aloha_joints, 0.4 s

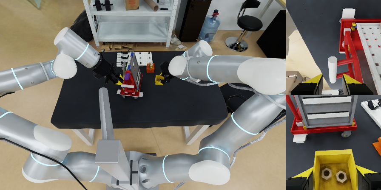R joints 57 -32 -42 123 17 57 -78, 562 -172 122, 9 55 -83, 99 -16 0, 56. L joints 46 -26 -59 124 35 38 -121, 452 81 240, -7 -63 -77, 99 -12 1, 28. Camera -115 -42 965, 55 -1 -84, 1 -100 2
[0.799, -0.451, -1.031, 2.172, 0.608, 0.662, -2.110, 0.33, 0.996, -0.557, -0.737, 2.146, 0.289, 1.002, -1.353, 0.65]

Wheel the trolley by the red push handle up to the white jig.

[0.799, -0.451, -1.031, 2.172, 0.608, 0.662, -2.110, 0.33, 1.075, -0.639, -0.726, 2.083, 0.267, 0.953, -1.248, 0.17]
